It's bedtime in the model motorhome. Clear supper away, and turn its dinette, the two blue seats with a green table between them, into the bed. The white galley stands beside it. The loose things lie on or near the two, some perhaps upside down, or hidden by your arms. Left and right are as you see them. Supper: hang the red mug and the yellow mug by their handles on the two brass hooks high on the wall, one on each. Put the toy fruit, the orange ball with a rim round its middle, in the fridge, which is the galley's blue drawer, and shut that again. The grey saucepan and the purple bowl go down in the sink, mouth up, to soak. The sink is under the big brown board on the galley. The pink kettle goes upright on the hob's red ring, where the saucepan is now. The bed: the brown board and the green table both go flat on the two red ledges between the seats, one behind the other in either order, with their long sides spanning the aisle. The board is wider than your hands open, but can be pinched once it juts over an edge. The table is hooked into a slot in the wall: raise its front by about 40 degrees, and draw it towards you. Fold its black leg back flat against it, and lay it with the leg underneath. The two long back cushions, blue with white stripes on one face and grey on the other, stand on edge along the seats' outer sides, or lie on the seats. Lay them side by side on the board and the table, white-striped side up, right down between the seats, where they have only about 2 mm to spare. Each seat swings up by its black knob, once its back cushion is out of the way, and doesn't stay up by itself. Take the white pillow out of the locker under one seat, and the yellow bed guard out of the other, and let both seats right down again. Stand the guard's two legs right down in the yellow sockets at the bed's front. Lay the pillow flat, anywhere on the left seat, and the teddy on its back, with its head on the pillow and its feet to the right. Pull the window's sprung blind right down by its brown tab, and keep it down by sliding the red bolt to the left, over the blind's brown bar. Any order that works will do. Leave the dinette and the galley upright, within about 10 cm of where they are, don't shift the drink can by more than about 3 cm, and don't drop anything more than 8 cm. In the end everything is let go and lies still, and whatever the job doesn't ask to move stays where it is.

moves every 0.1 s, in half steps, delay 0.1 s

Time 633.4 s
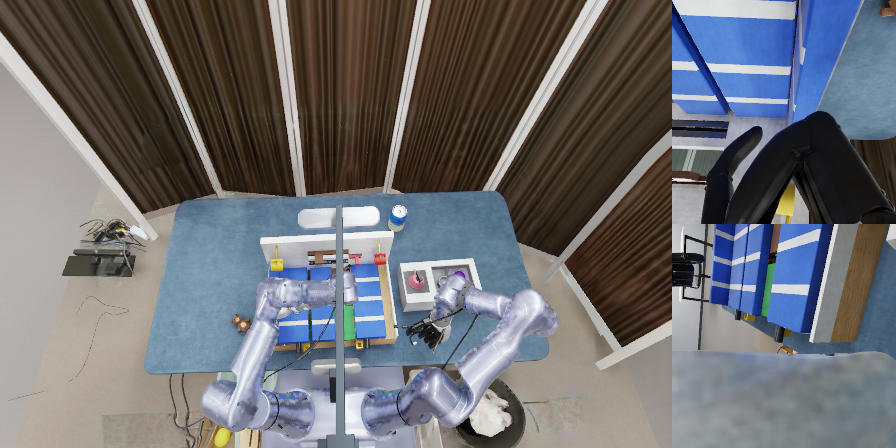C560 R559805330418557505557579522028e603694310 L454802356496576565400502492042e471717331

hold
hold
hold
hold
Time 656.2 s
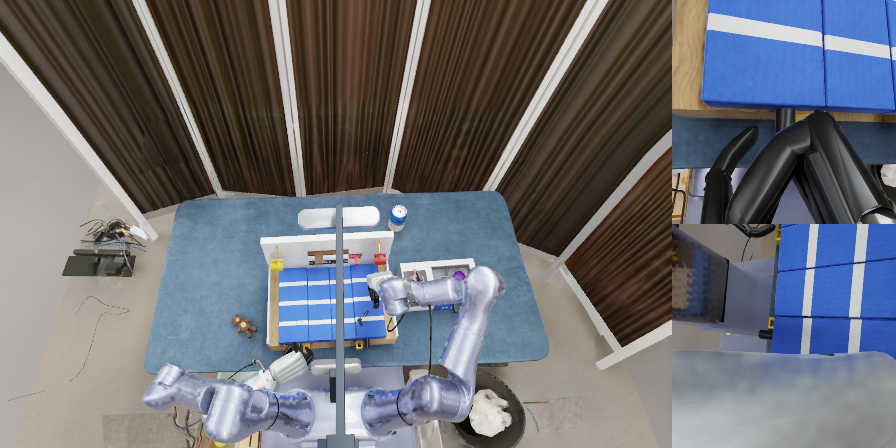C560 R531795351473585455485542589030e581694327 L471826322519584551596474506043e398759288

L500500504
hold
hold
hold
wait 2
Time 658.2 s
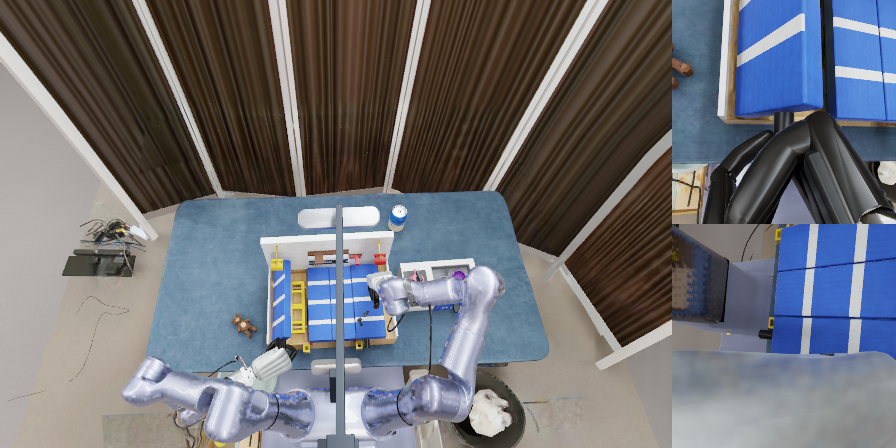C560 R531795351473585455485542589030e581694327 L460813322520584551596473506017e391746289

L475498496
L475500496
L479500498
L486500497
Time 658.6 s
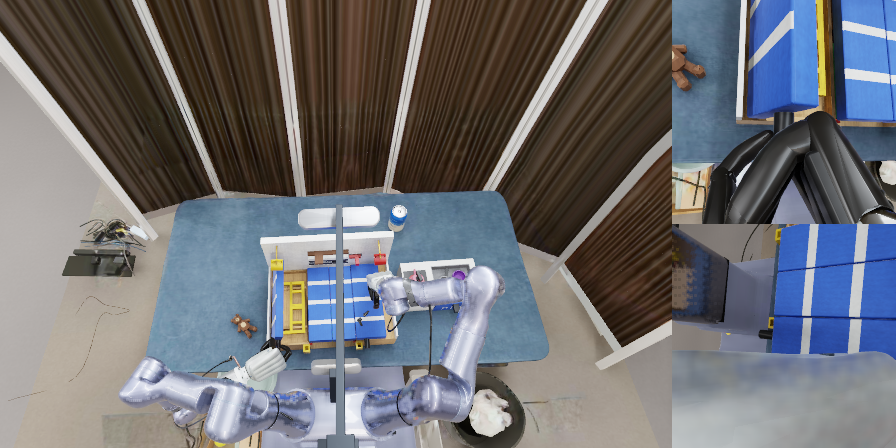C560 R531795351473585455485542589030e581694327 L456813322520583551596473506017e390745289

L487502498
L483502498
L481502497
L486502497
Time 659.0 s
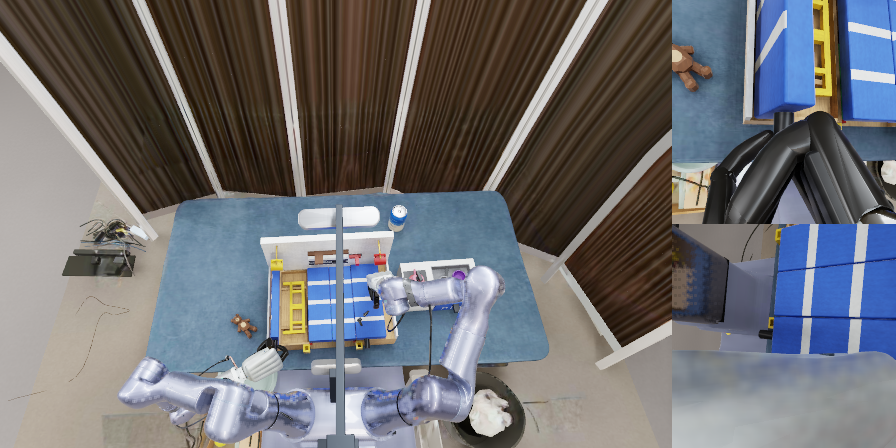C560 R531795351473585455485542589030e581694327 L453813322520584551596473506017e390744289

L490502497
L494502499
L496502498
L495502497
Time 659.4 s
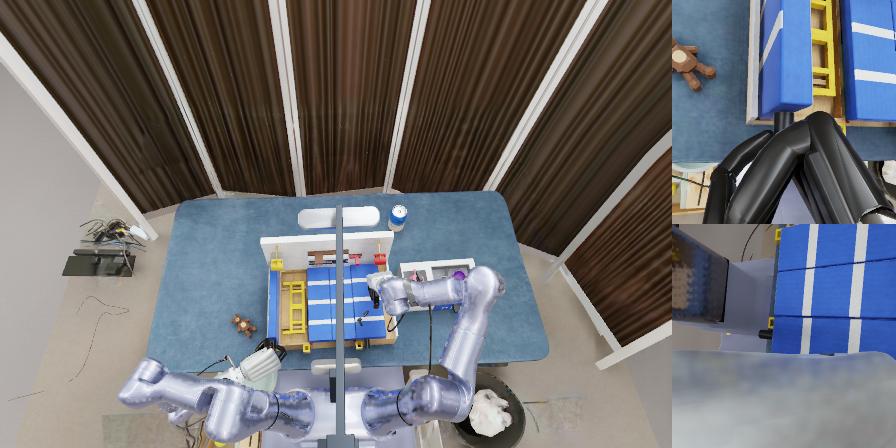C560 R531795351473585455485542589030e581694327 L452813322520583551596473506017e390744288

L495502497
L496502498
L496502498
L495502497
R472508506506492505506 L495502497
R443516512512482508506 L496502498
R439516510512478508500 L496502498
R441514511512482504500 L495502497
R437516513513486502500 L495502497
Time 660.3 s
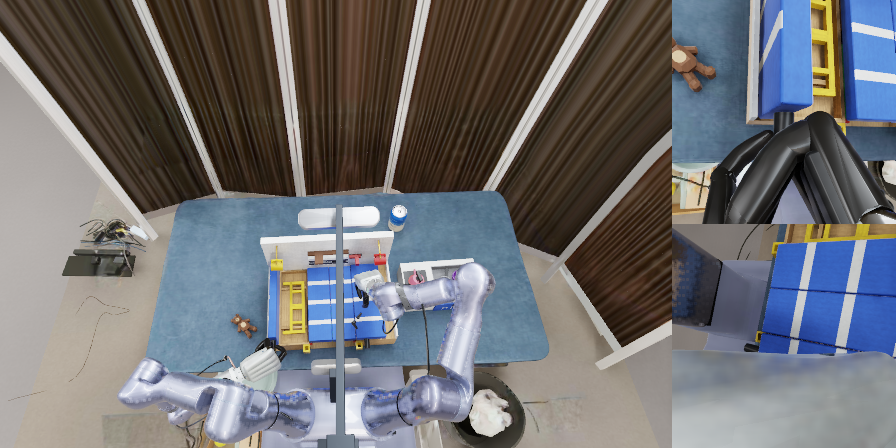C560 R521798354473587458474535590031e576699331 L452813322520583551596473506017e390744288

R431514512514486503500 L496502498
R434512512514490498500 L496502498
R432510511513494493500 L495502497
R430508510513496491500 L495502497
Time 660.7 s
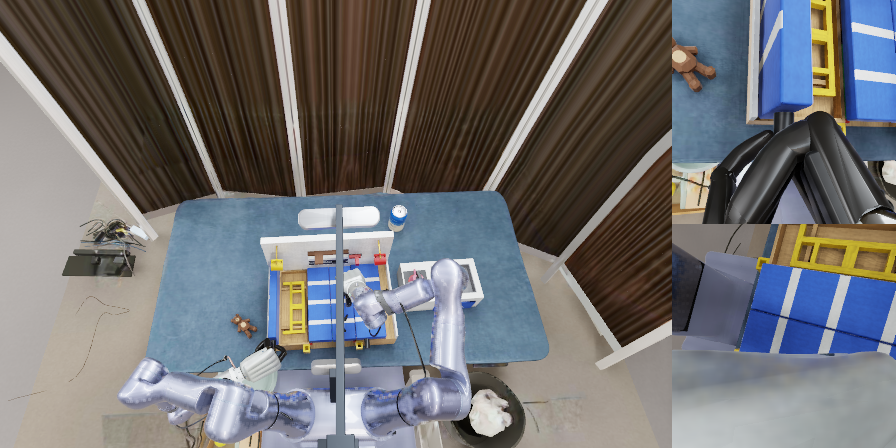C560 R507801356477591465467527590031e564705335 L452813322520583551596473506017e390744288

R433514509513500491500 L496502498
R434520507513500491500 L496502498
R436522506513500493500 L495502497
R439530505512500495500 L495502497
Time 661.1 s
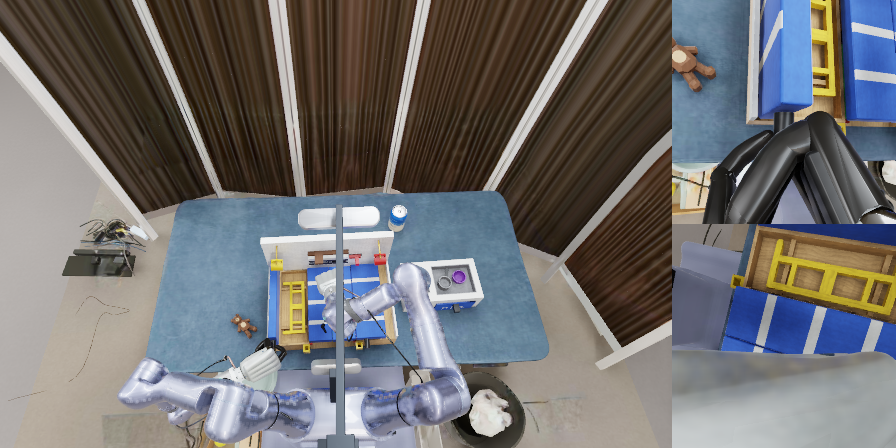C560 R493804358482595473467520592031e544711335 L452813322520583551596473506017e390744288

R443538507512500495500 L496502498
R448538505511498496500 L496502498
R468524502507498499500 L495502497
R476520504505500498500 L495502497
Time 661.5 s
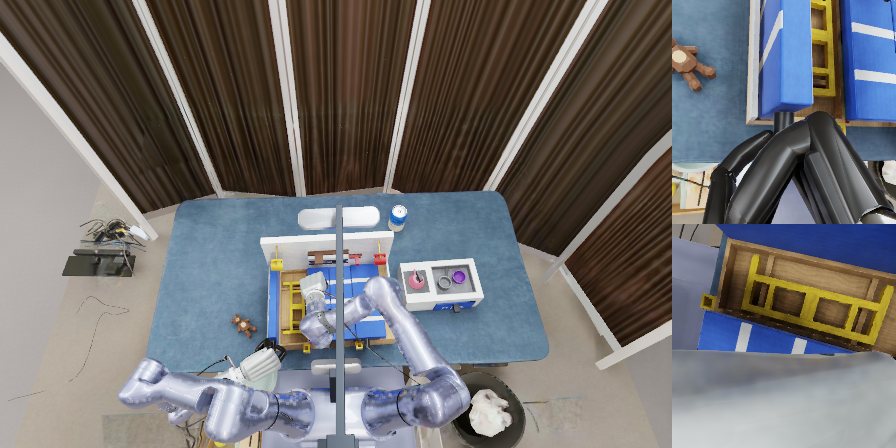C560 R481811359485597480467514593031e530718332 L452813322520583551596473506017e390744288

R475520505 L496502498
R475520501504498500500 L496502498
R479518501 L496502498
R483514503504500500500 L495502497
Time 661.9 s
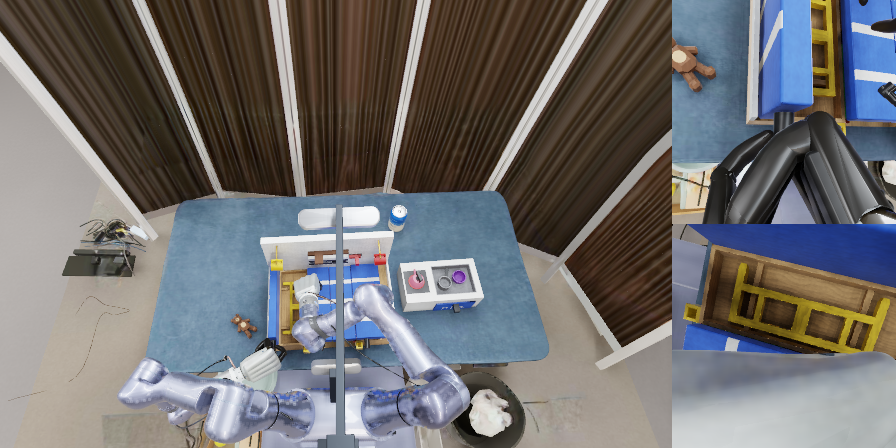C560 R477815360486598483467511594031e525723329 L452813322520583551596473506017e390744288

R487510503 L495502497
R488508501 L496502498
R487508503503498499500 L496502498
R488510501 L496502498
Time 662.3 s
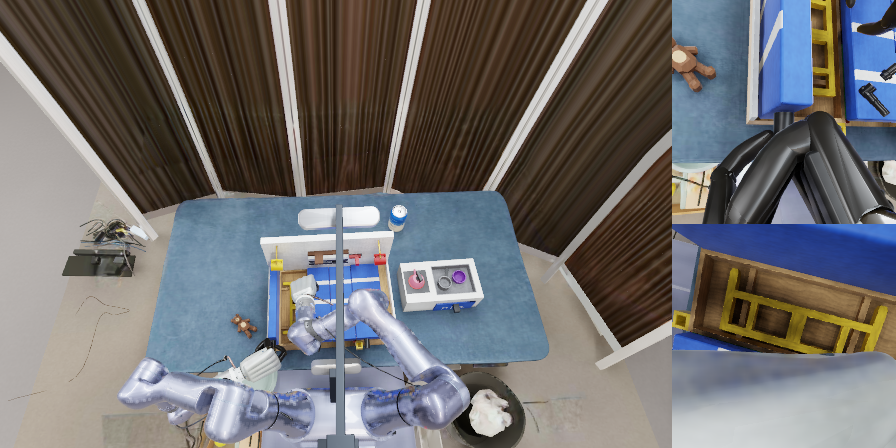C560 R474817360486598485467510594031e522725327 L452813322520583551596473506017e390744288

R491510500 L496502498
R495504502 L495502497
L495502497
L496502498
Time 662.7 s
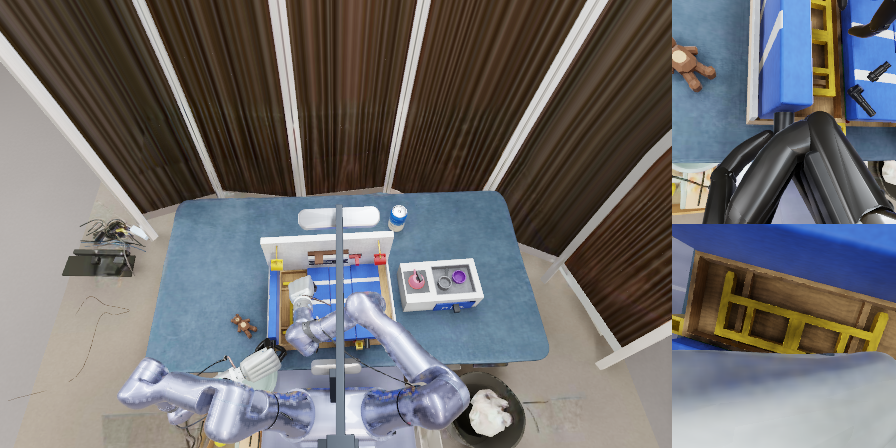C560 R473819360486598486467509594031e520727326 L452813322520583551596473506017e390744288

L496502498
L496502498
L496502498
L495502497
L496502498
R482524500 L496502498
R465546498503500499500 L495502497
R470544492 L496502498
R487540496 L496502498
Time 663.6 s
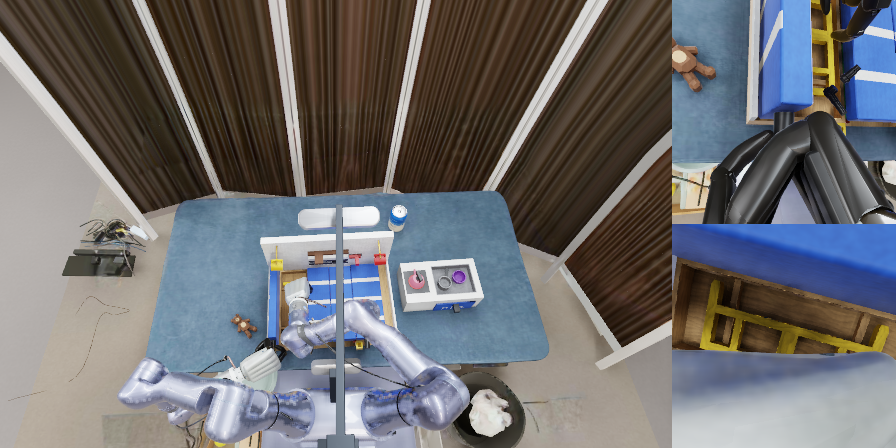C560 R468824360487598487467508594031e517732322 L452813322520583551596473506017e390744288

R499540502 L496502498
R501532498 L496502498
R501514498497502501465 L496502498
R501506498497502501465 L496502498
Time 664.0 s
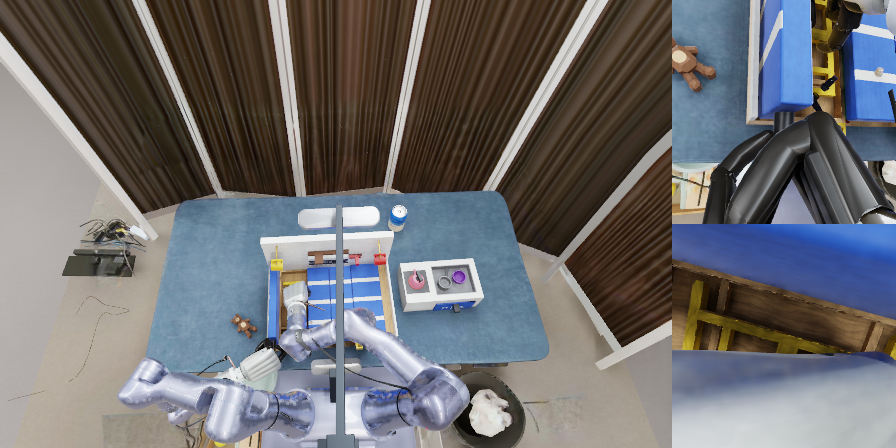C560 R467830360487598487467508594025e515737319 L452813322520583551596473506017e390744288

R504504497498502499486 L496502498
R504504497500500500486 L496502498
R504504497500500500486 L496502498
R504474497 L496502498
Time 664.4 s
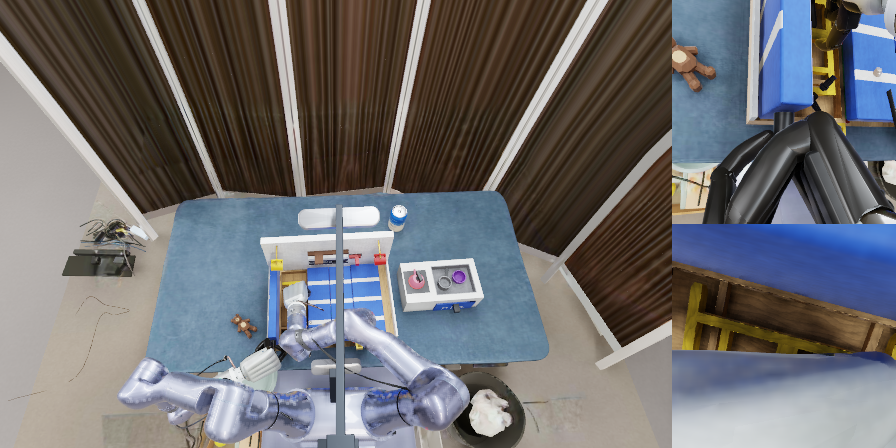C560 R467830360486598487467508594019e515737320 L452813322520583552596473506017e390744288

R504444497 L496502498
R498450508 L496502498
R496480507e497478501 L496502498
L496502498
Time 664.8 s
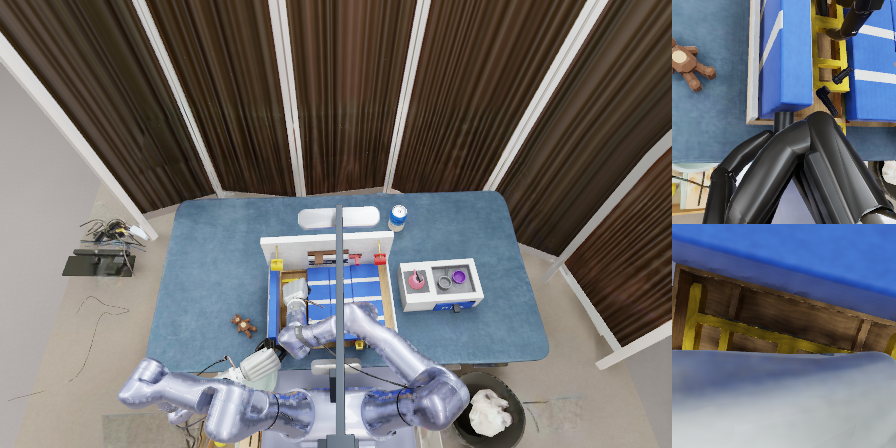C560 R468824360487598487467508594019e516732322 L452813322520583552596473506017e390744288

R498496504 L496502498
R499494506 L496502498
R498494504 L496502498
R499496502 L496502498
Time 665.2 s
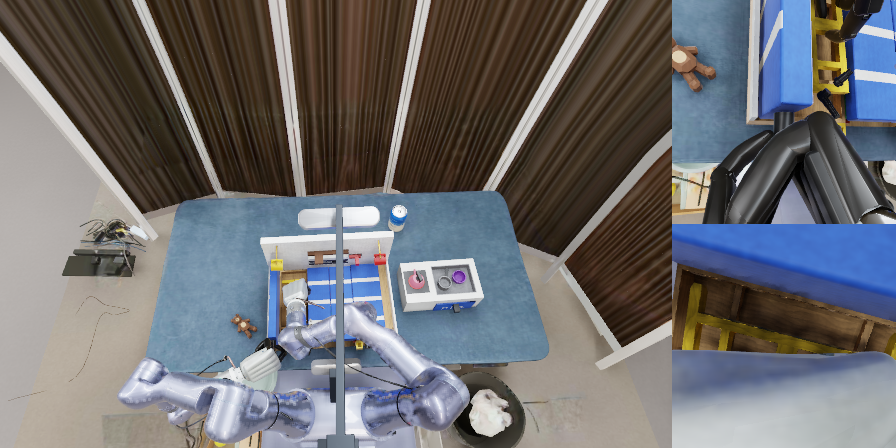C560 R467824360487598486467509594019e516731321 L452813322520583552596473506017e390744288

L496502498
L496502498
L496502498
L496502498
L496502498
R514474503497498501490 L496502498
R530448504497494501490 L496502498
R539436511497496501490 L496502498
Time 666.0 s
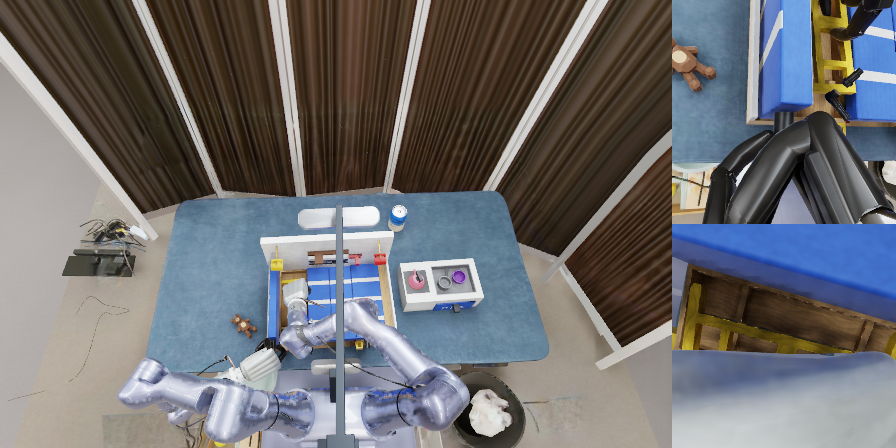C560 R469820359487598485465509593019e518728323 L452813322520583552596474506017e390744288

R524464505 L496502498
R529468505 L509502500
R543460504495500502490 L522500500
R552448513 L529502501
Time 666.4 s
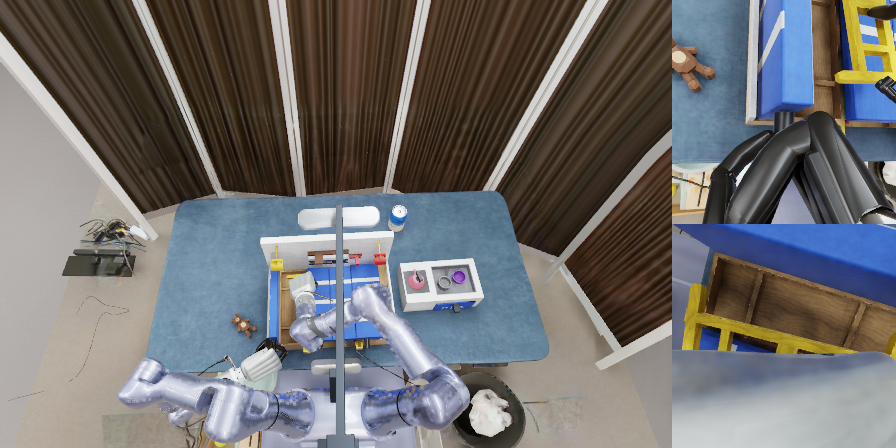C560 R475811361487598484463510592019e525718329 L453813322519583552596474506017e390745288

R560468514496502500490 L530506502
R567490514 L530508502
R571498515496502500490 L529510501
R555520512500486500490 L533516501
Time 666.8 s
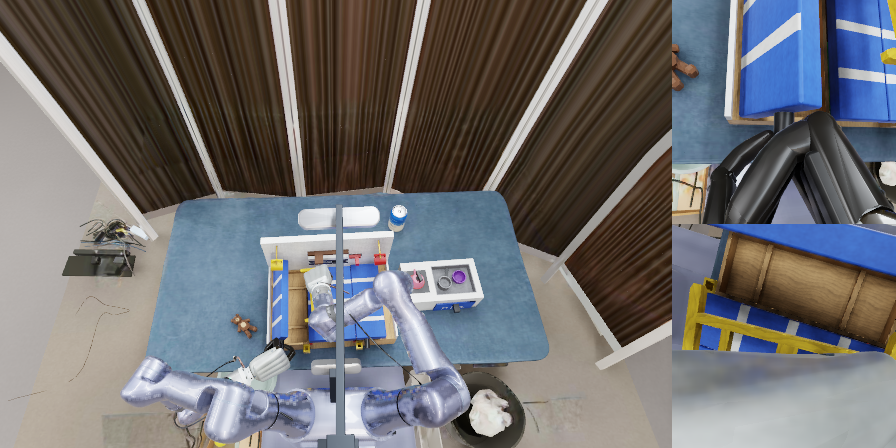C560 R488805364486597481463513592019e537712334 L460813322519583552596474506017e391746290

R543542508506470501490 L539524502
R533554501505468498490 L537530503
R521546502505476498490 L529530501
R510536498502482501490 L518524500
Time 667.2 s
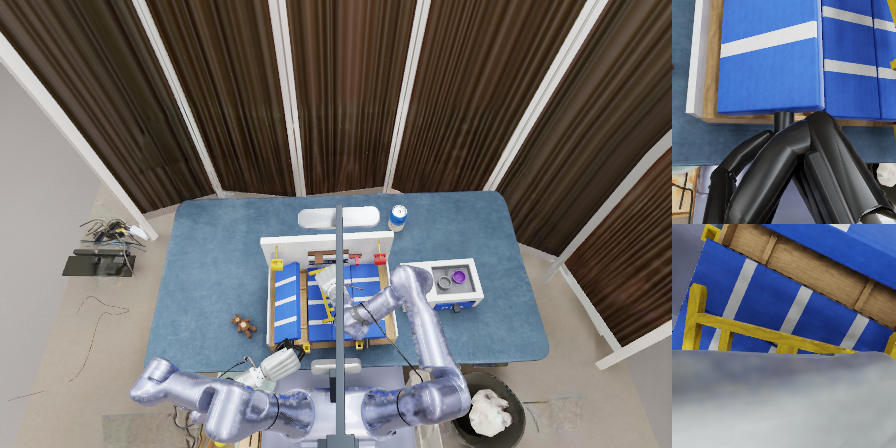C560 R496812366490598483448509585019e548715337 L467817322520583552596474506017e394751290

R507532495500490500490e518532505 L513522500
R504528497 L509522500
R502526496 L506520501
R501520498 L504516500
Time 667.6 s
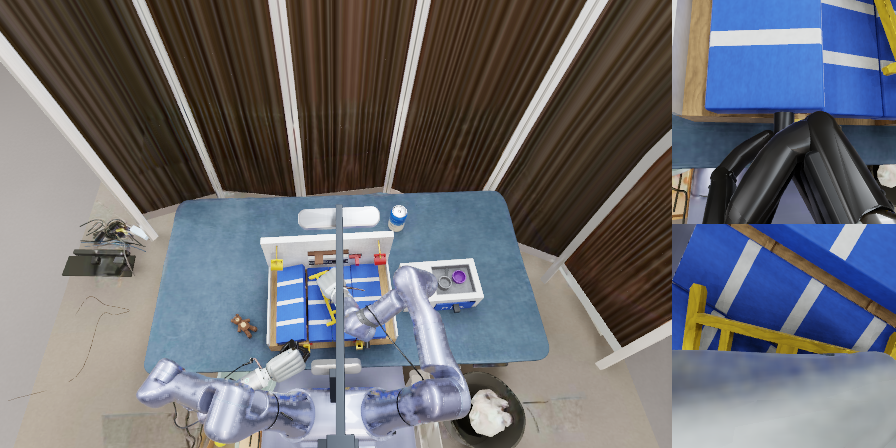C560 R497818366491598484443508581018e551720338 L470821323520583551596474506017e396755290

R501516498 L503512499
R501510498 L502512501
R502506496 L502516501
R502504496 L502516501
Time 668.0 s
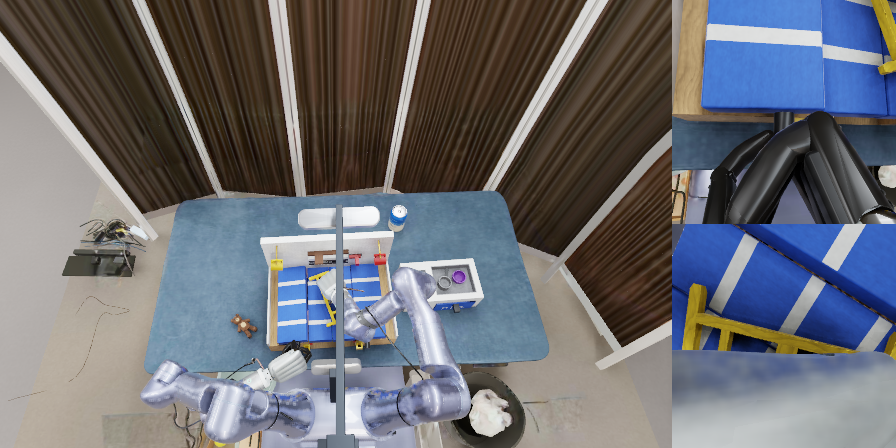C560 R497820366491598484443508581018e551722338 L471824323520584551596474506017e398757290

R502504496 L500512500
R502504496 L498506499
R501504498
hold
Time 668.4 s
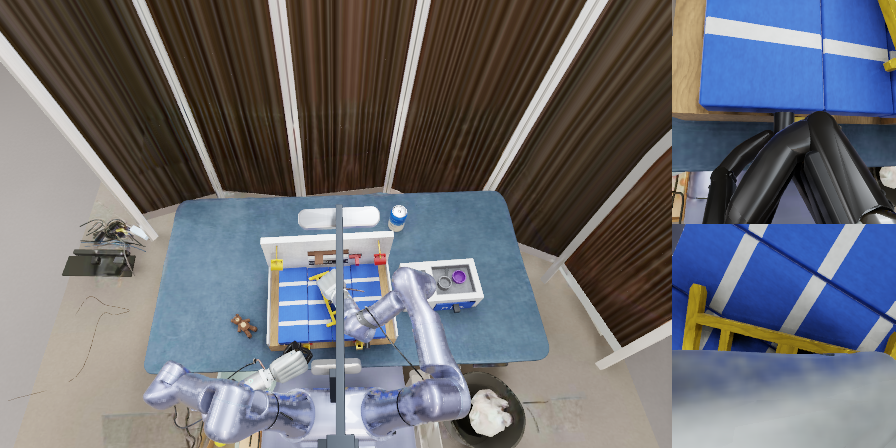C560 R497820365491598484443508582018e551722338 L471826323519584551596474506017e399759289

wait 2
R500502500500500500523 L498502499500500500525
R500500500500500500523 L498502499500500500525
R500500500500500500512 L498500499500500500514
R502500501500500500505 L500498500500500500505
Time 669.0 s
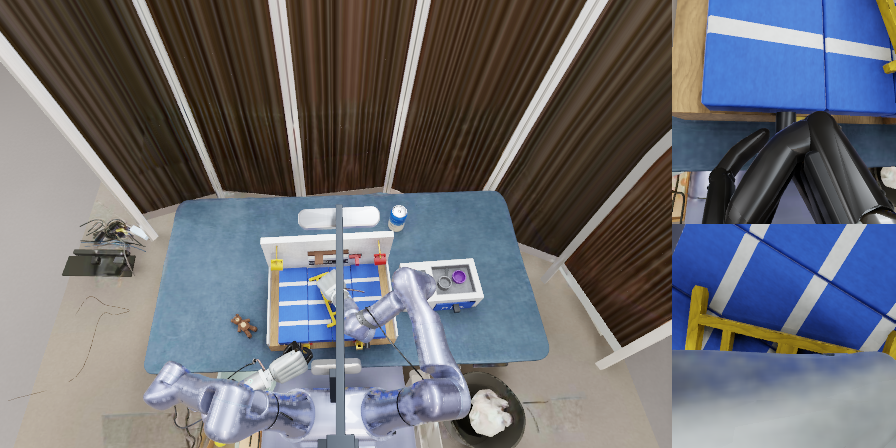C560 R497820365491598483443508582028e551722338 L471826323519584551596474506029e399759289

hold
hold
hold
R504470496500496500507 L495476484
R512440490502492501507 L488450470
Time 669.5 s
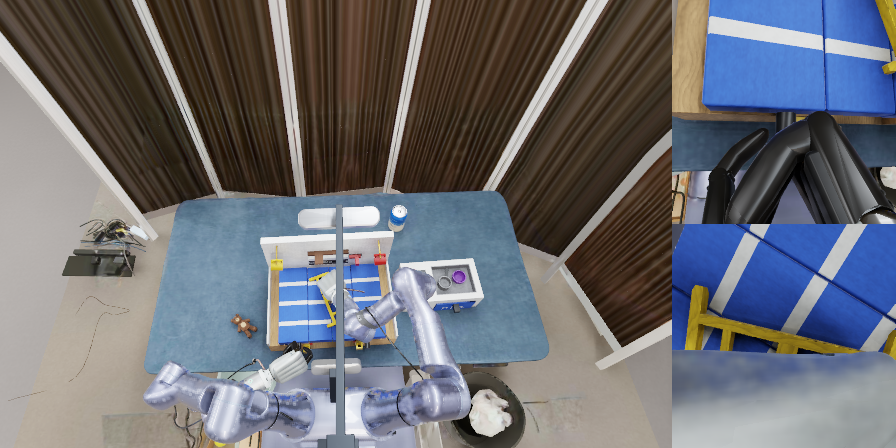C560 R498819365491598483442509581030e552722338 L471825322519584552596474506030e398758289

R527450478505480507505 L491464478
R544476462507470508500 L496490494
R537496471503482504500
R531492473506480505500
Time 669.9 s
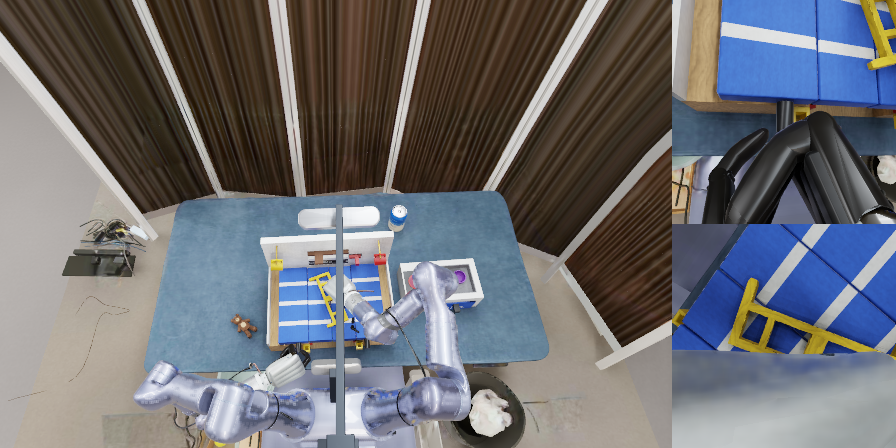C560 R504812359490598484431504572032e564716338 L470820319519584551596474506030e395754288

R542490461509468509500
R536500469504480504500
R530496471509480504500
R537494458515470505500
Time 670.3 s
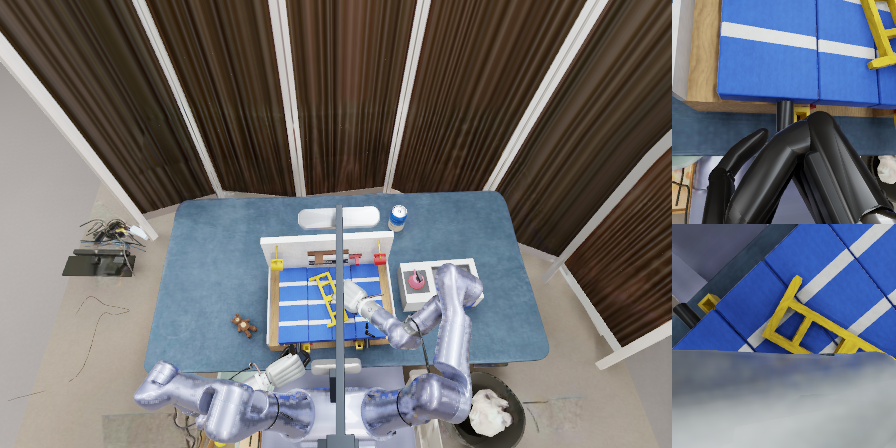C560 R510811353488598488420497560032e578718335 L470820319519584551596474506030e395754288

R549502446519470503500
R540502446523470503500
R532504449526474502500
R529508452529476501500
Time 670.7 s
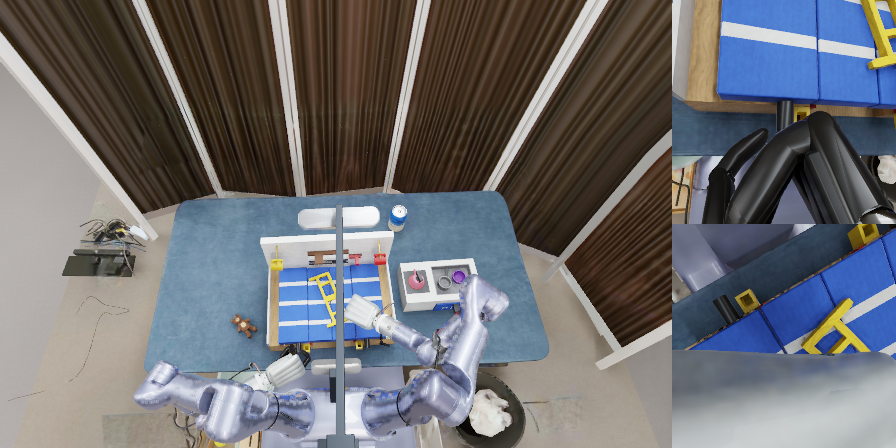C560 R519811343487599500409488540032e593723328 L470820319519584551596474506030e395754288

R522512451528478503500
R522514453530480502500
R517514457532480503500
R514516458531480505500
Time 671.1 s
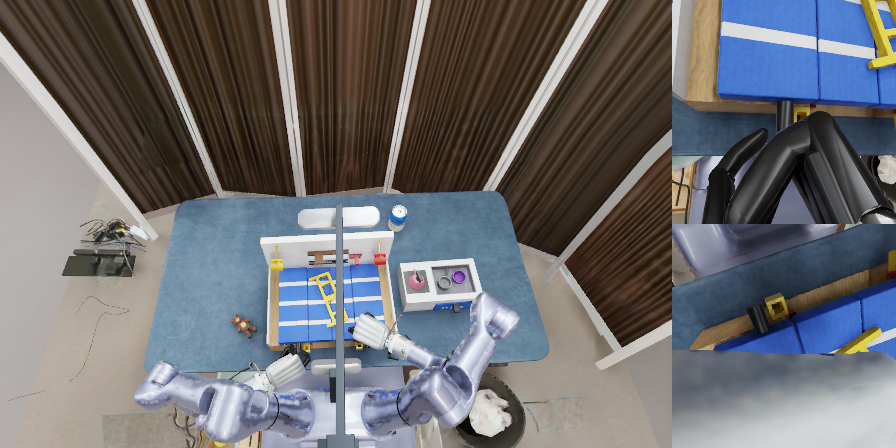C560 R524813334486597520404481521032e601734320 L470820319519584551596474506030e395754288

R514520462531480505500
R513522464531482505500
R510526471530484506500
R505528478524484505500
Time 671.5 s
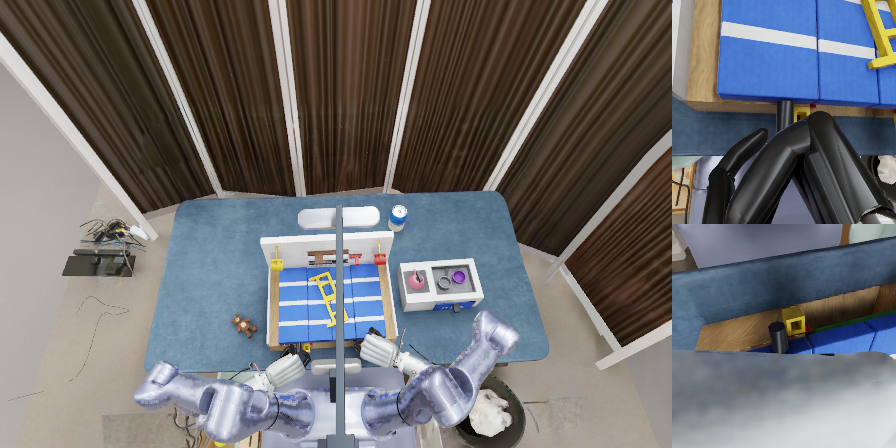C560 R528818327479589540403476503033e604746313 L470820319519584551596474506030e395754288

R503522486519488503500
R497516496510496503500
R494514504
R494512508
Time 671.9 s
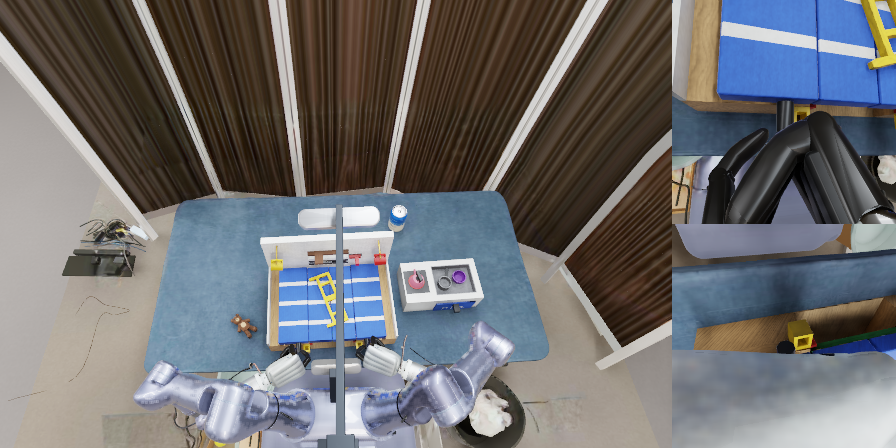C560 R528822324475584548403475494033e602753309 L470820319519584551596474506030e395754288

R496512509
R494512508
R494512508502498501500
R494510508
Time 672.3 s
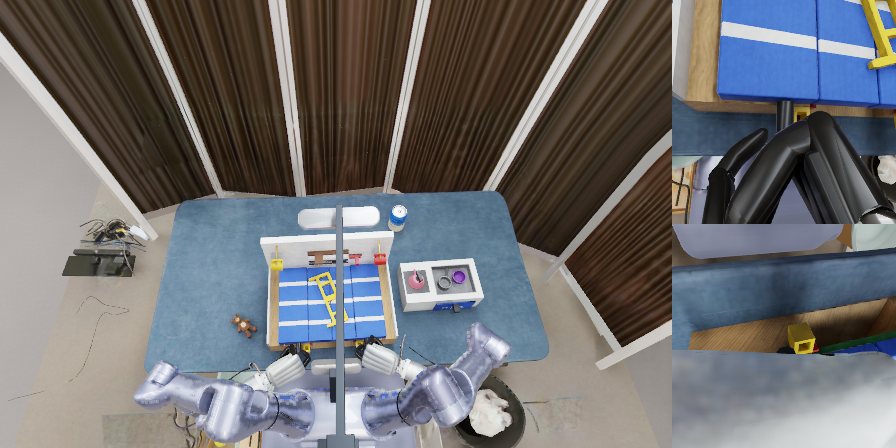C560 R528825326475584548404474494033e601755309 L470820319519584551596474506030e395754288

R495504506
R496500503
hold
hold
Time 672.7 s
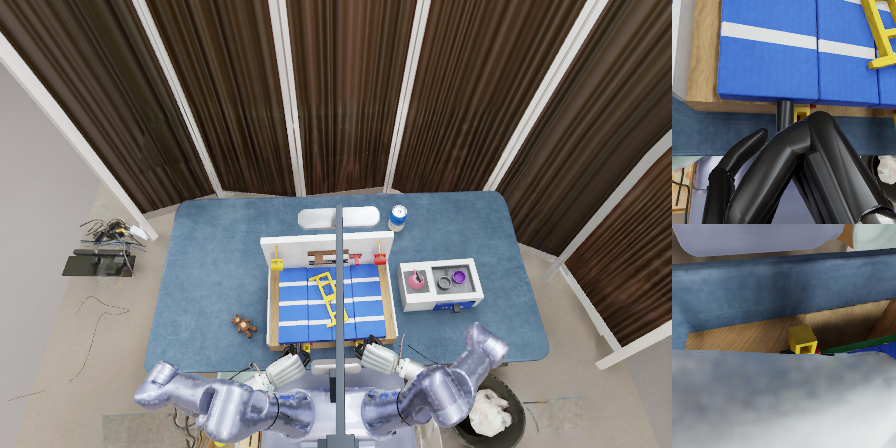C560 R527826326474584548404474493033e600756309 L470820319519584551596474506030e395754288

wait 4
R499500502500500500463
R497500501500500500463
R506482501500500500487
R513462500500500500487
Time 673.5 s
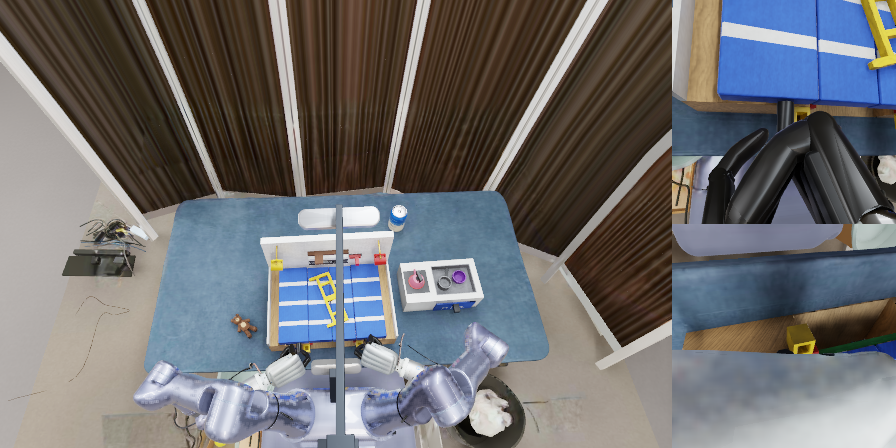C560 R527826327474584548404474493018e601755309 L470820319519584551596474506030e395754288

R521456502500500500487
R524462501
R532466503
R537468503
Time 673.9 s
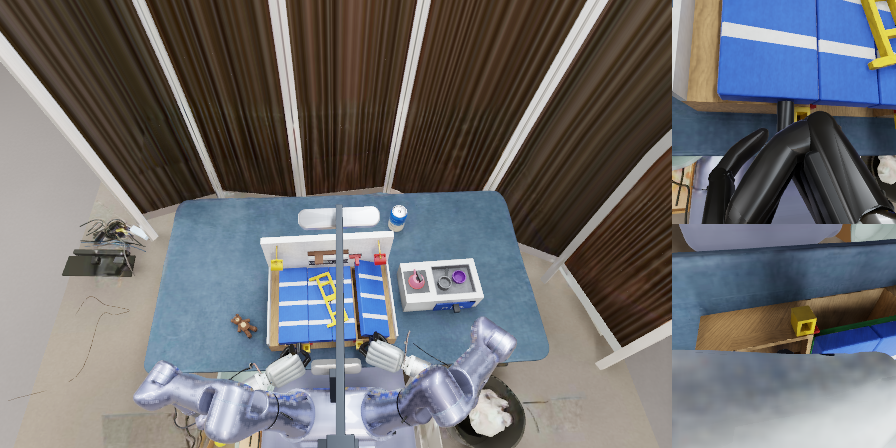C560 R531818327474584548404474493018e603749311 L470820319519584551596474506030e395754288

R541474503
R541482503
R530488502
R526494502
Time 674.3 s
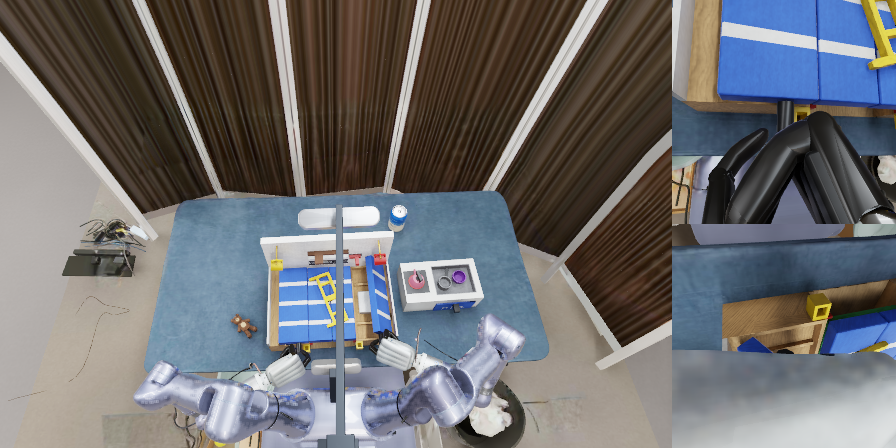C560 R538814327474584548404474493018e606743311 L470820319519584551596474506030e395754288

R524496501
R524498501
R521498502
R513500500
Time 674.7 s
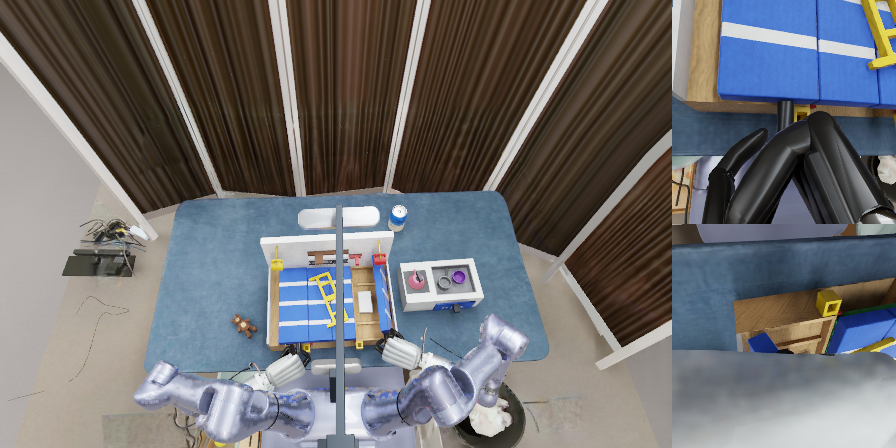C560 R542813328474584548404474493018e607742311 L470820319519584551596474506030e395754288

R513500500
R517500502
R520502501
R515502501
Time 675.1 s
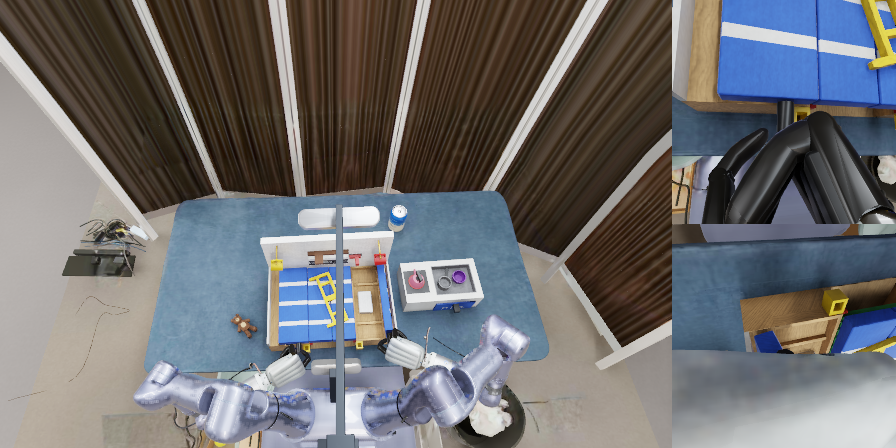C560 R545813328473584548404474493018e608742310 L470820319519584551596474506030e395754288

R511502501
R506500501
R506500501
R504500500
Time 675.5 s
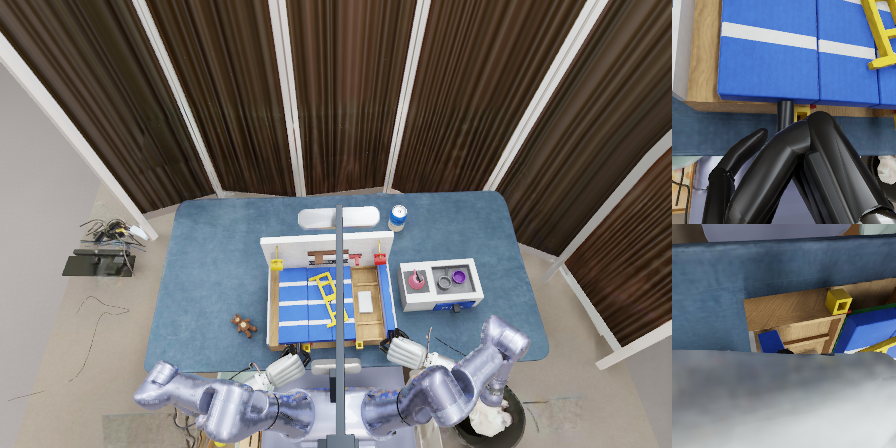C560 R546813328473584548404474493018e608742310 L470820319519584551596474506030e395754288

R504500500
hold
hold
hold
